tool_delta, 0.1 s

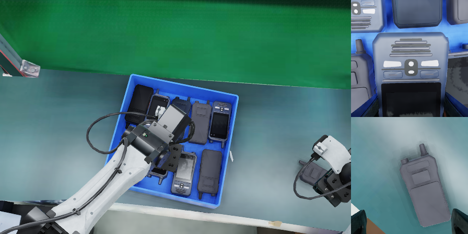R 368 842 127, -14 98 11, 76 4 65, 79. L -35 870 191, 7 98 16, 96 -2 -28, 54. Camera 949, 0 95 32, 100 0 0

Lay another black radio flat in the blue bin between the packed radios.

R483516519505505464501 L505494498505503493484
